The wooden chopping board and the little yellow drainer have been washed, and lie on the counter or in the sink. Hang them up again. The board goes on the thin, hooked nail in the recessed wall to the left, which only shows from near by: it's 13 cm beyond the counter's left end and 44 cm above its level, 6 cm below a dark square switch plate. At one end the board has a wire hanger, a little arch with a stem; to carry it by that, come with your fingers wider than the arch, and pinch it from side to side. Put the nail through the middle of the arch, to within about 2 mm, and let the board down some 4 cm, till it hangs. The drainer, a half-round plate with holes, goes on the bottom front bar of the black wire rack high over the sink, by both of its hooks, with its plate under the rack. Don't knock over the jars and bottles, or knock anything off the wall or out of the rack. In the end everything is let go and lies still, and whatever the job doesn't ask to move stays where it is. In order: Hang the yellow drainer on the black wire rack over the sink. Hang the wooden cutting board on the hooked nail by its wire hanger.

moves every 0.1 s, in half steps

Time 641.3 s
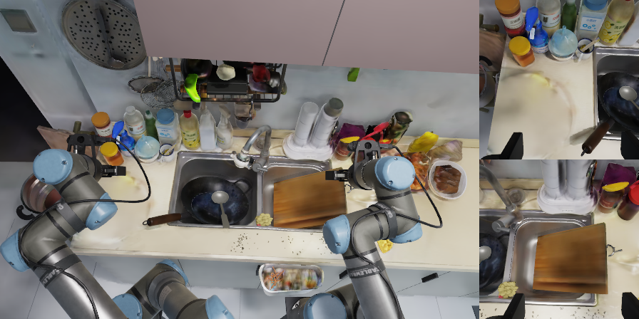C558 R594726373500588547600500500088 L412726373502588547600497501088

R529518502500512500500
R557536504500524500500
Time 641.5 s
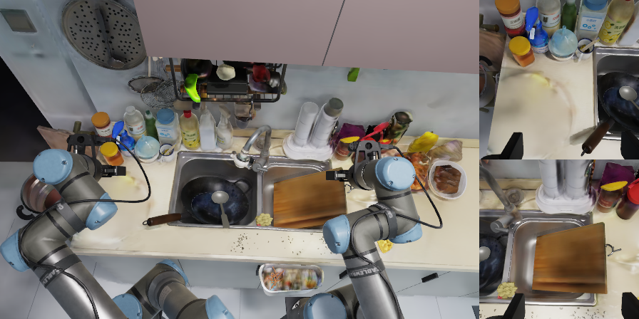C558 R597727373502588547600500497088 L412726373502588547600497501088

R602568505502544500500
R624586506502554500500
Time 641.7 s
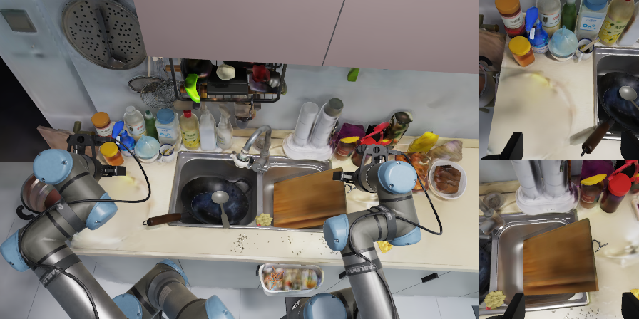C558 R606733374508588547599500483088 L412726373502588547600497501088

R636602504504562499500
R628602503504562499500
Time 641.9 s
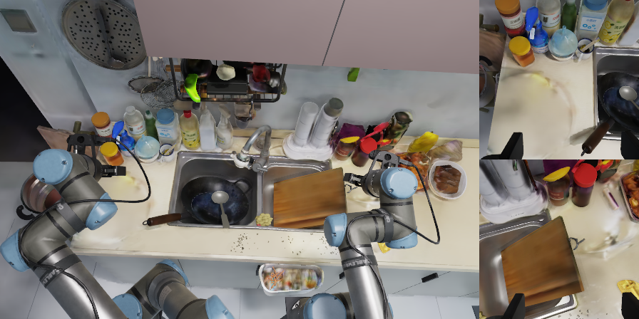C558 R618743374518587546593500464088 L412726373502588547600497501088

R611604502504560497500
R599604502504558497500
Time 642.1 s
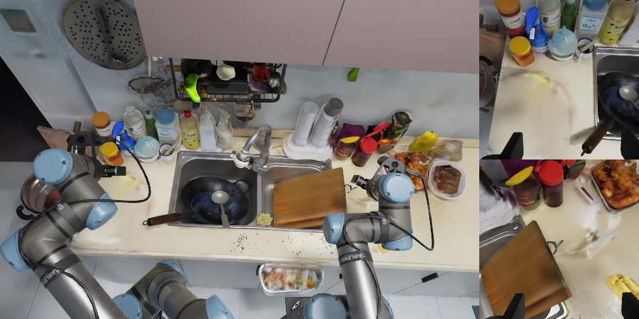C558 R628752374526587543585500447088 L412726373502588547600497501088

R582606494505558495500
R573606487505558495500
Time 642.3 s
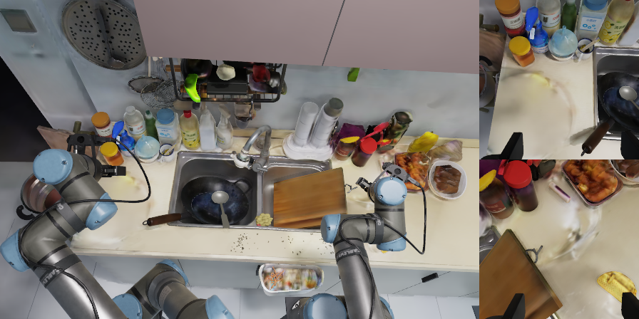C558 R636762374535585538574500433088 L412726373502588547600497501088

R560608469505558493500
R556610455505558493500
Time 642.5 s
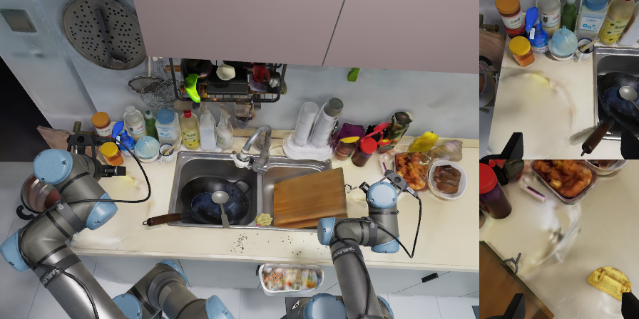C558 R641771371543584532560500420088 L412726373502588547600497501088

R548612440507556491500
R544612439505554491500
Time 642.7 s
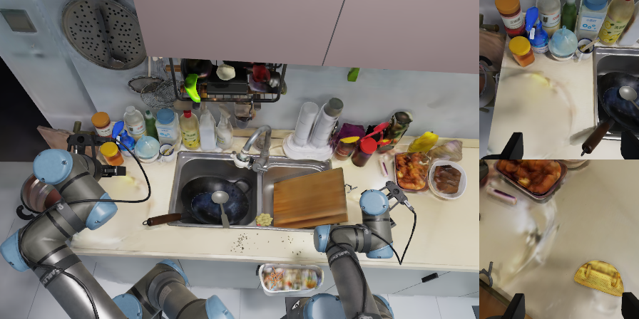C558 R646781365551582526545500411088 L412726373502588547600497501088

R536612444505546491500
R533612453503540493500
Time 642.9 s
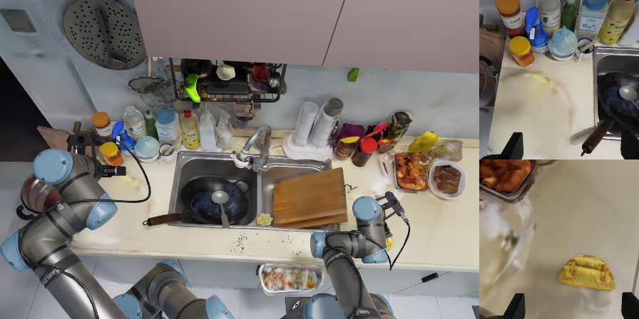C558 R649792360556581519532500405088 L412726373502588547600497501088

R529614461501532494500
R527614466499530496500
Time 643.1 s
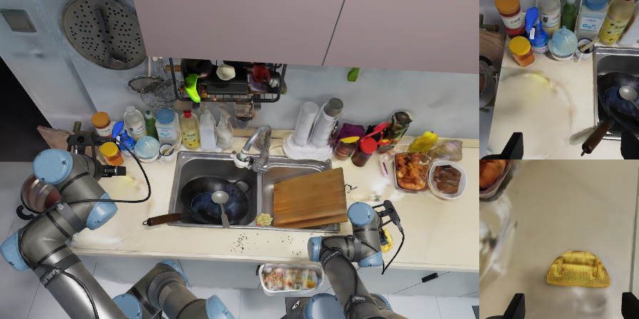C558 R651802357559580514522500403088 L412726373502588547600497501088

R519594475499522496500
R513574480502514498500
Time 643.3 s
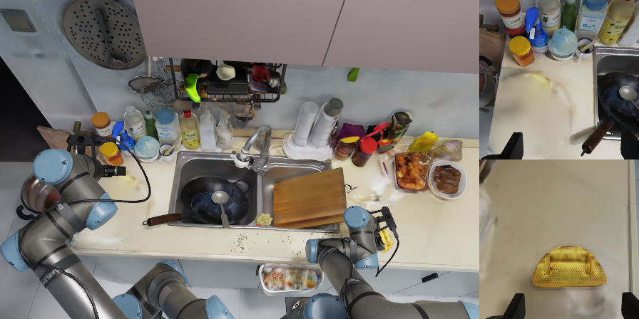C558 R653810355561579509516500401088 L412726373502588547600497501088

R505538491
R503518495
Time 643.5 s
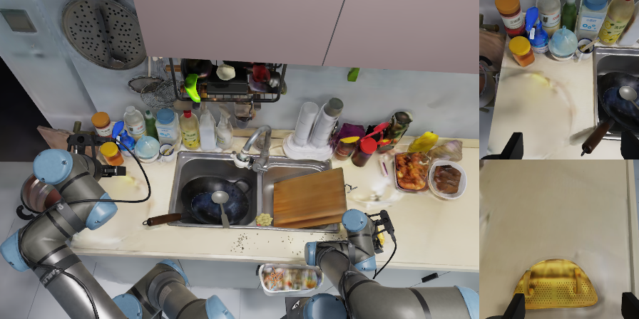C558 R653814354561579509514500401088 L412726373502588547600497501088

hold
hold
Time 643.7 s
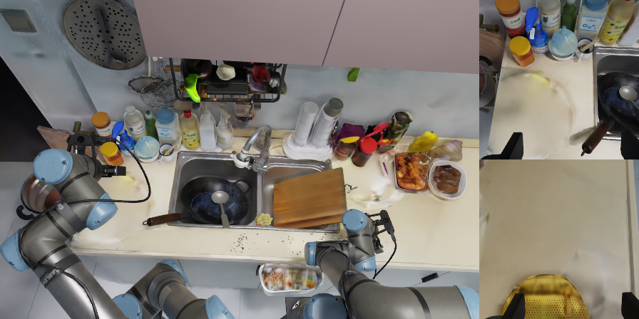C558 R654814354561579509514500401088 L412726373502588547600497501088

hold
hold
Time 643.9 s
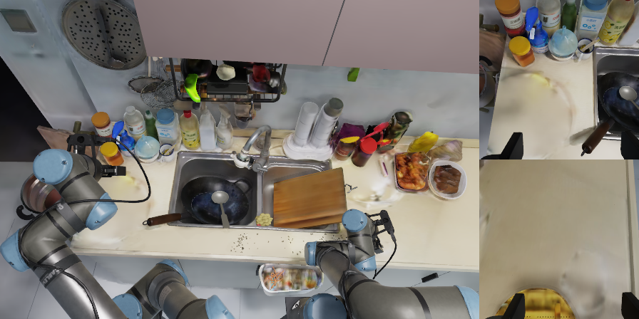C558 R654814354561579509514500401088 L412726373502588547600497501088

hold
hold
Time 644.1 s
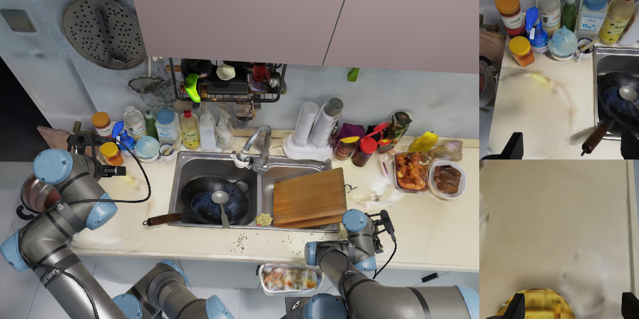C558 R654814354561579509514500401088 L412726373502588547600497501088

R488502514
R476506526498500502500
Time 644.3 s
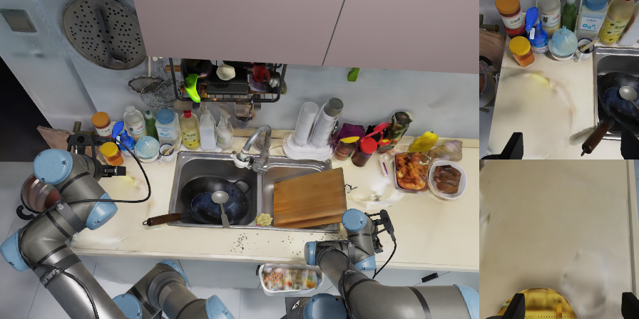C558 R653814355561579509514500401088 L412726373502588547600497501088

R456514547499498504500
R448520558499496506500
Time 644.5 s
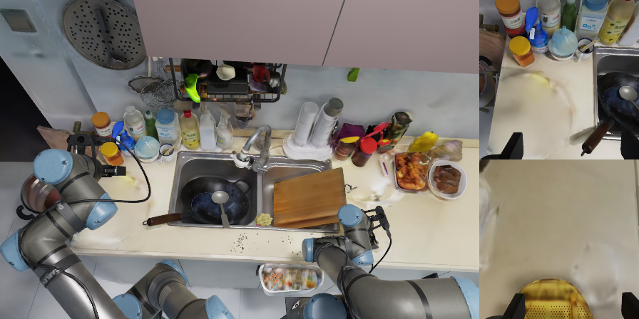C558 R649815359560580509515500401088 L412726373502588547600497501088

R460536546499498506500
R480546527
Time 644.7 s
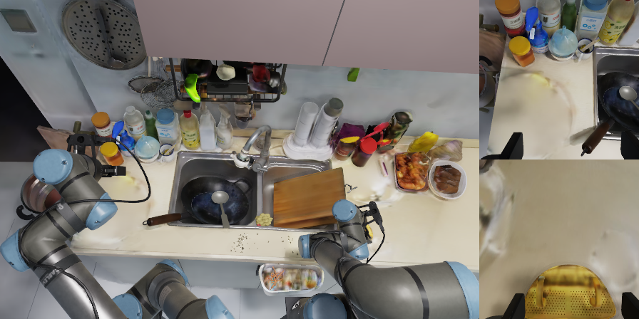C558 R645818363558581509516500401088 L412726373502588547600497501088

R497554507
R501550504
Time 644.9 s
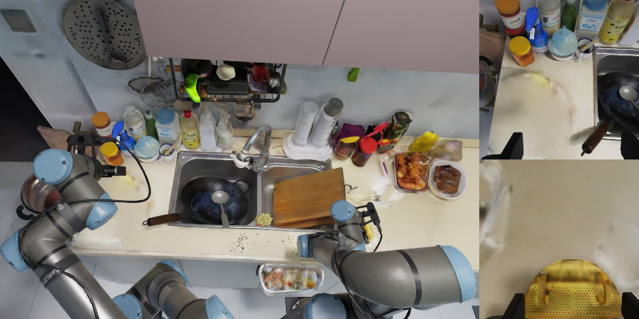C558 R645823364558581509515500401088 L412726373502588547600497501088

R502538498
R502526498
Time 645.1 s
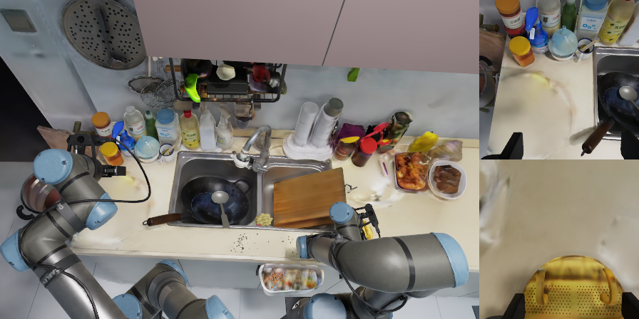C558 R645826364558581509515500401088 L412726373502588547600497501088

R500512498
R500506498
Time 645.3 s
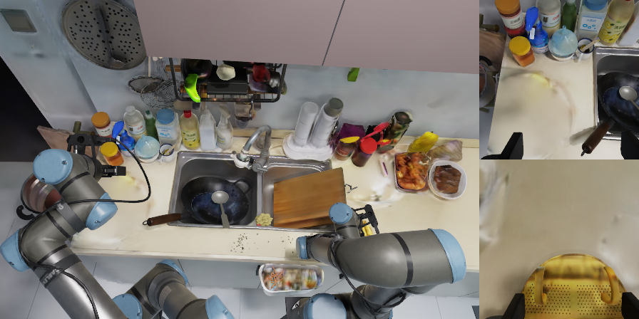C558 R645827364558581509515500401088 L412726373502588547600497501088

R500502498500498500460
R500502498500498500460
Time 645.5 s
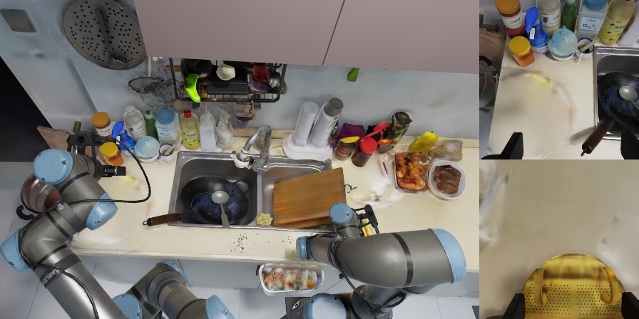C558 R645827364558581509516500401079 L412726373502588547600497501088

R500502498500500500460
R500502498500500500460
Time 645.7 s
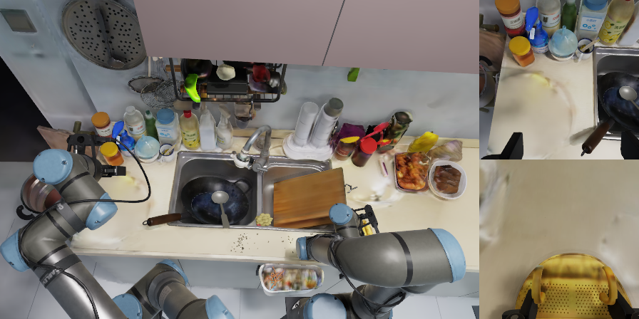C558 R645827364558581509516500401068 L412726373502588547600497501088

R500502498500500500460
R498502498500500500460
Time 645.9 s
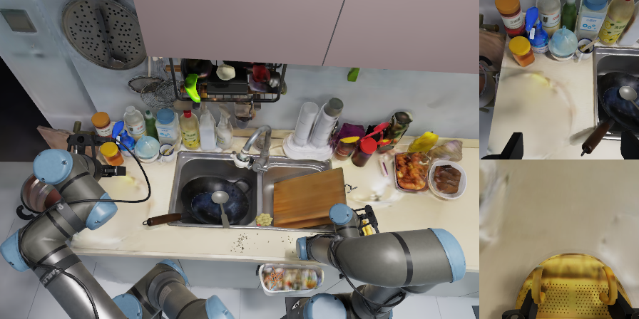C558 R645827364558581509516500401068 L412726373502588547600497501088

R498502500500500500460
R498502500
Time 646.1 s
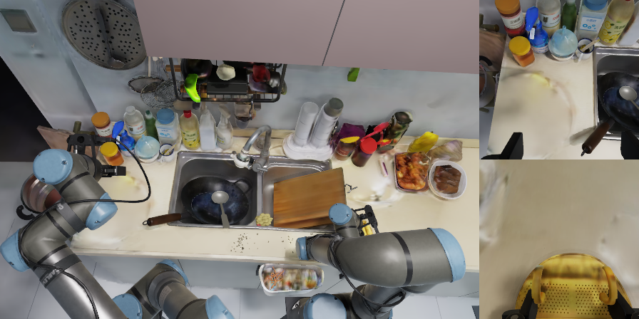C558 R645827364558581509515500401068 L412726373502588547600497501088

R500500500
R500500498
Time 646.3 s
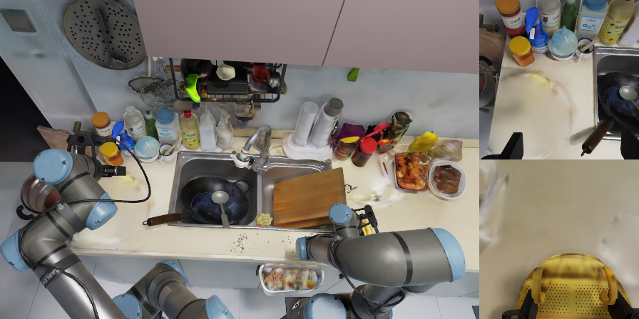C558 R645827364558581509516500401068 L412726373502588547600497501088

R500478498
R498456500
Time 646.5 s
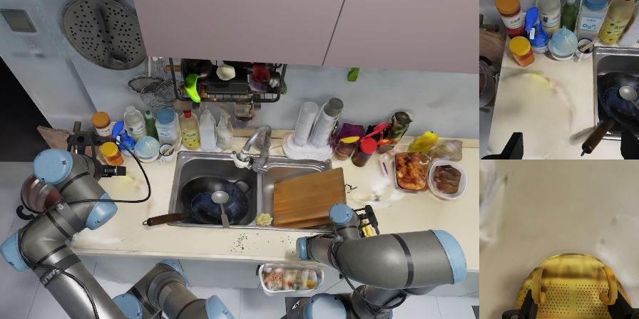C558 R645826364558581509516500401068 L412726373502588547600497501088

R492416503500498500490
R486396504500496500490
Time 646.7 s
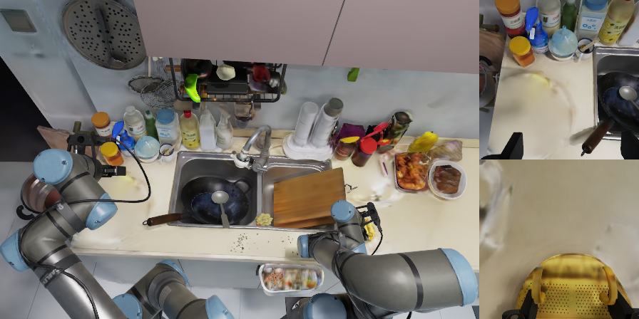C558 R645818364558581509516499401068 L412726373502588547600497501088

R460382506502488500490
R436386507504480499490
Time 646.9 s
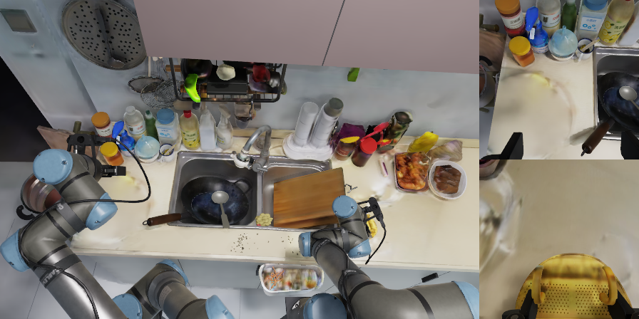C558 R641808364558581511520500402068 L412726373502588547600497501088

R408390509504472497490
R400390511504468497490
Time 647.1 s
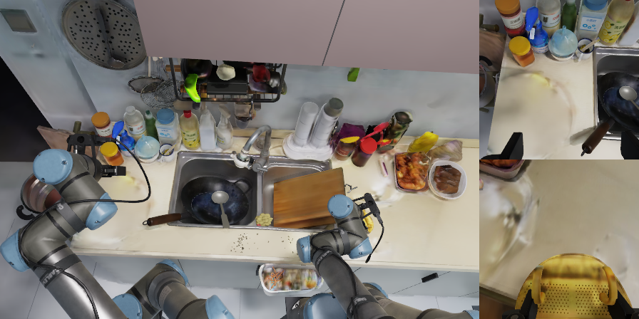C558 R633798365557580517529500404068 L412726373502588547600497501088

R395392511504466497490
R395392511504466497490
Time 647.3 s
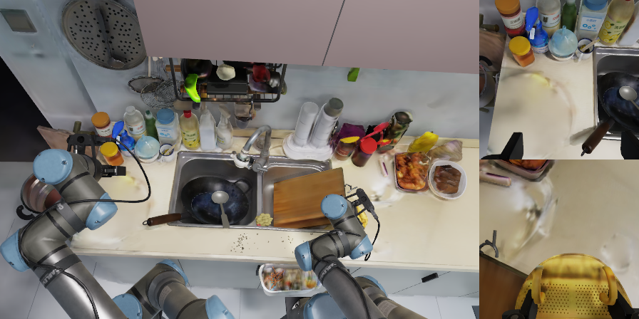C558 R623788366555580524539501408068 L412726373502588547600497501088

R393392512504468497490
R393392512504468497490
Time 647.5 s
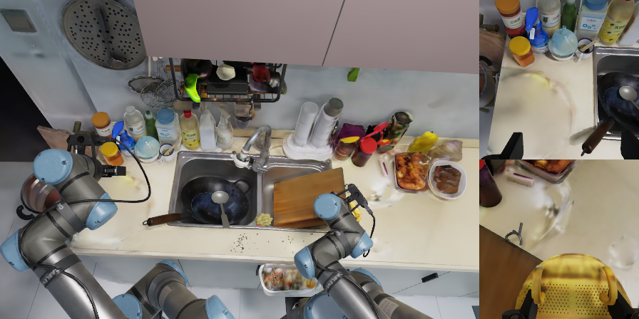C558 R614779367554579530548501412068 L412726373502588547600497501088

R393392512504468497490
R393394512504466497490
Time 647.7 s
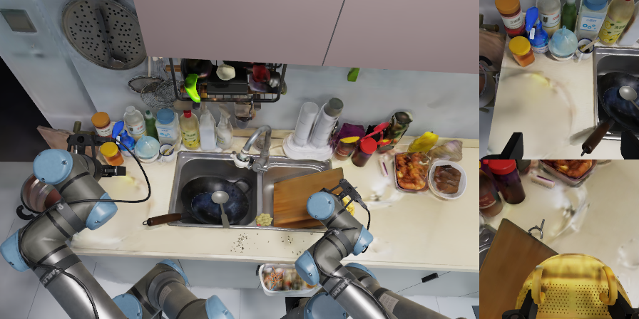C558 R604769368551578536556501417068 L412726373502588547600497501088

R391394512504466497490
R392394510504466499490
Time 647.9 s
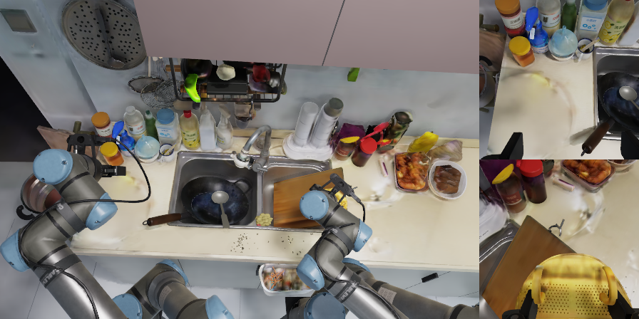C558 R594760369547577542565501424068 L412726373502588547600497501088

R392394510504468499490
R392392510504468497490
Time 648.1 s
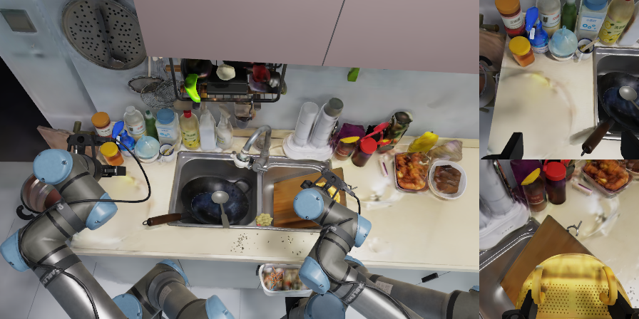C558 R585750369543577547572502431068 L412726373502588547600497501088

R390394510504468497490
R390394510504466497490
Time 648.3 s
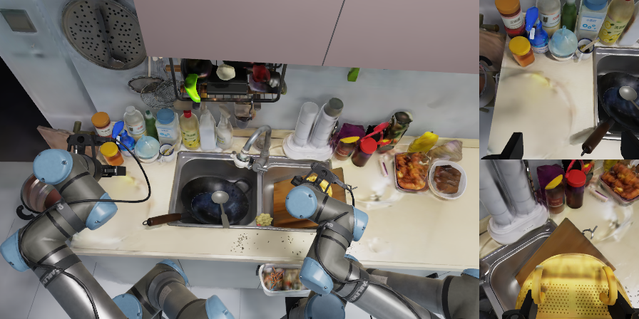C558 R575740370539576552579502439068 L412726373502588547600497501088

R390394510502466498490
R392394510502466498490
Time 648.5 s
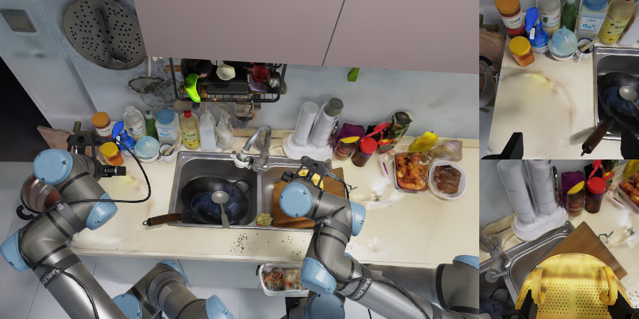C558 R565731371533575557585502447068 L412726373502588547600497501088

R390394510502466498490
R390394510504466497490
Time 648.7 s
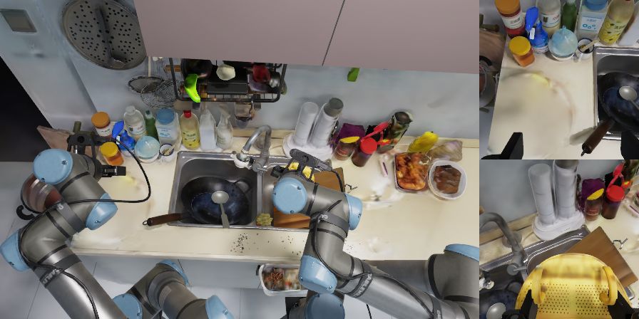C558 R555721372528575560590502457068 L412726373502588547600497501088

R390394510503468495490
R392394508504468497490
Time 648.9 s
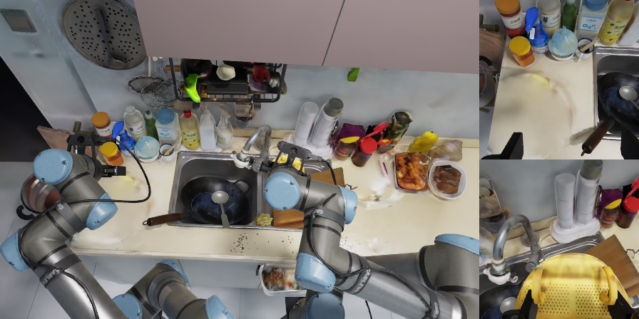C558 R546712373522574564594501466068 L412726373502588547600497501088

R390394508502466498490
R390394508502466498490
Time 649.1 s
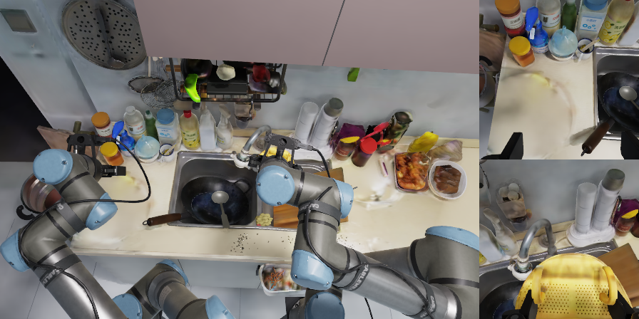C558 R536702373516573566597500476068 L412726373502588547600497501088

R390394510504466497490
R390394508504468497490
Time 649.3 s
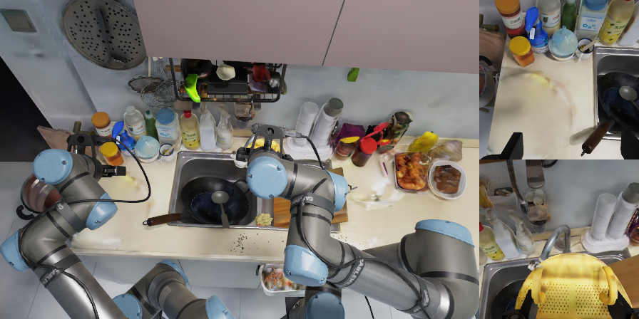C558 R526693374510573568599500486068 L412726373502588547600497501088

R395406511504470497490
R397416515502476498490
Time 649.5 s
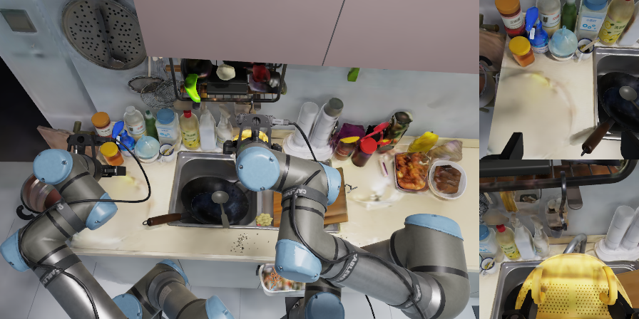C558 R517684375504572569600499495068 L412726373502588547600497501088

R406442524502484500490
R412460531500492500490
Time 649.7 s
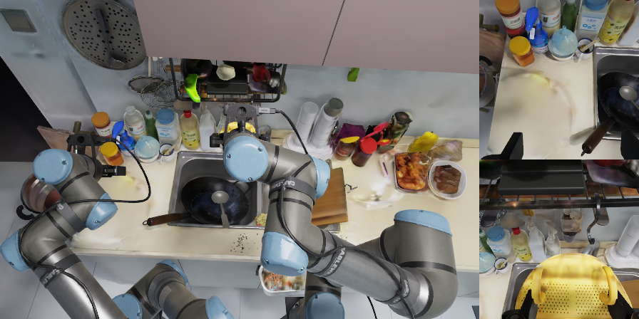C558 R508679377501572570600499500068 L412726373502588547600497501088

R434482530
R449486524
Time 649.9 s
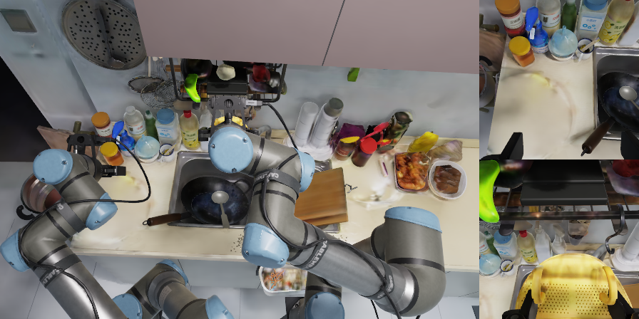C558 R502677380501572570600499500068 L412726373502588547600497501088

R473494512
R487496506
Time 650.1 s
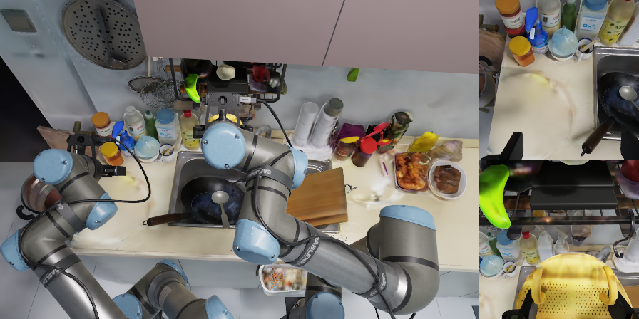C558 R500677381501572570600499500068 L412726373502588547600497501088

hold
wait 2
R499500510
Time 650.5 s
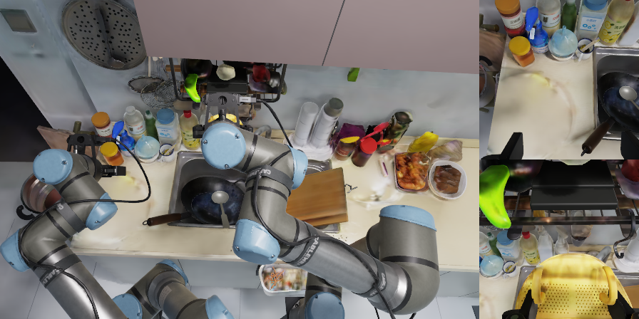C558 R500677381501572570600499500068 L412726373502588547600497501088

R497500521
R495502537500500498490
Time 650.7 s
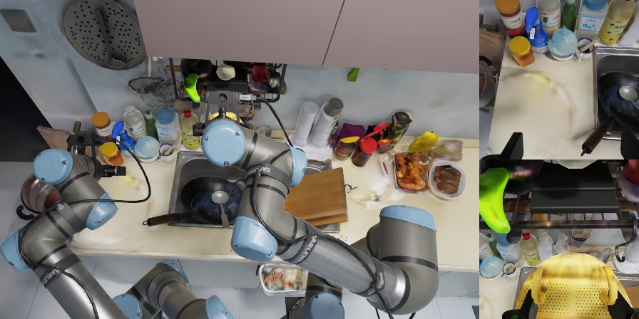C558 R500677383501572570600499501068 L412726373502588547600497501088

R493502548497500496490
R495502551
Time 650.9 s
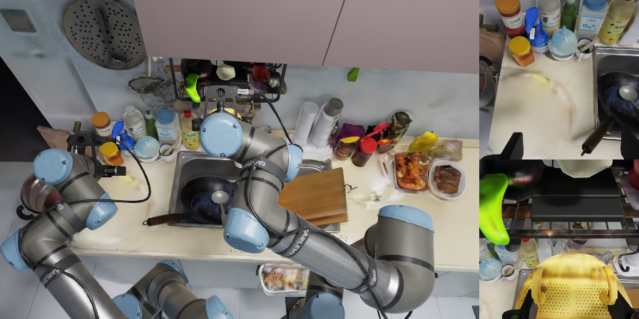C558 R499677388502572569600497500068 L412726373502588547600497501088

R495500549498498498490
R498500541
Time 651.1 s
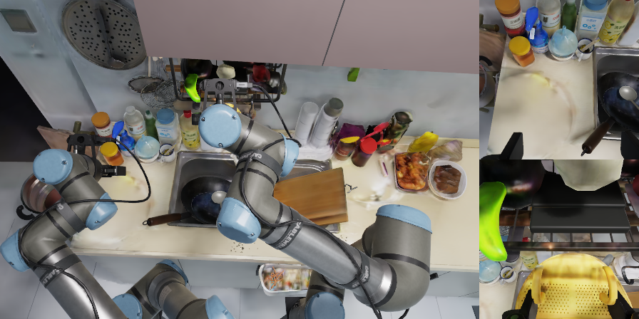C558 R499677392502573569600497501068 L412726373502588547600497501088

R497500537
R499500533
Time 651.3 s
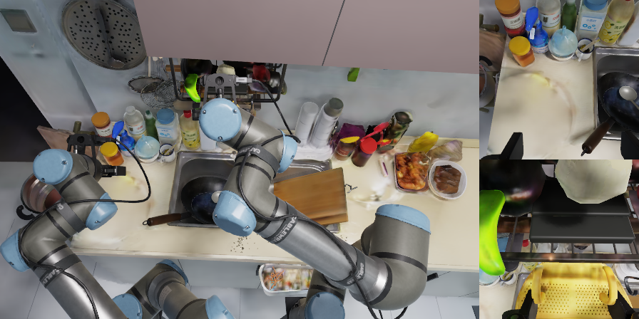C558 R499677395501573569600497501068 L412726373502588547600497501088

R499500533
R501500532
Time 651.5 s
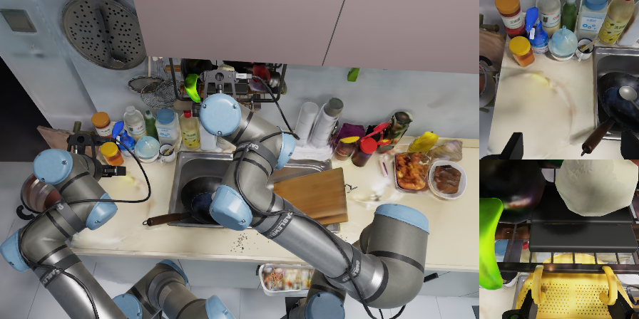C558 R499677398501573569600497501068 L412726373502588547600497501088

R500500530
R499502520504500499490
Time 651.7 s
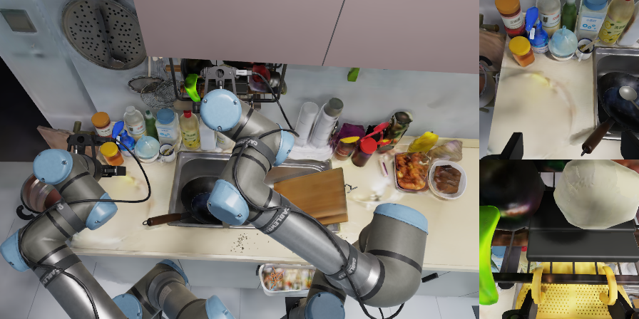C558 R499677400501573569600497501068 L412726373502588547600497501088

R499504510506500499490
R500510502510500499490
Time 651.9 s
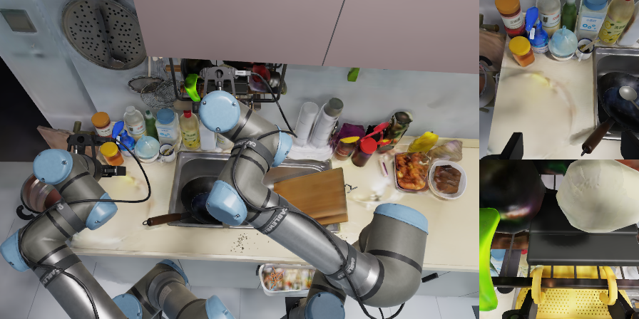C558 R499678401502571570600496501068 L412726373502588547600497501088

R500510500512500500490
R500510500512500500490
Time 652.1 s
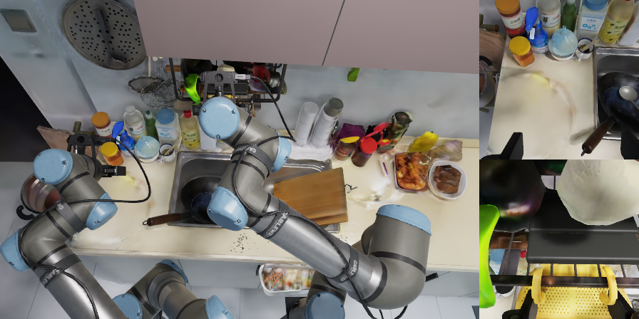C558 R499679401502568573600496501068 L412726373502588547600497501088

R500506502508500501490
hold
